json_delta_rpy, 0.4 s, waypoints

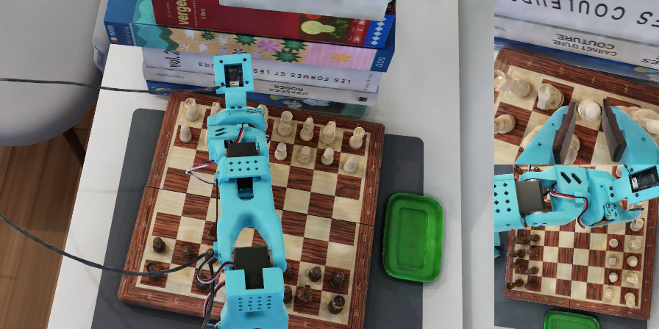R 310 47 71, 68 13 -72, 19 -98 1, 15. Camera -83 12 831, 39 3 -92, 12 -99 2

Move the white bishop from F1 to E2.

{"arm": {"position": {"x": 0.3, "y": 0.1, "z": 0.3}, "rotation": {"roll": 0.0, "pitch": -0.1, "yaw": 0.0}, "grip": 0.04}}
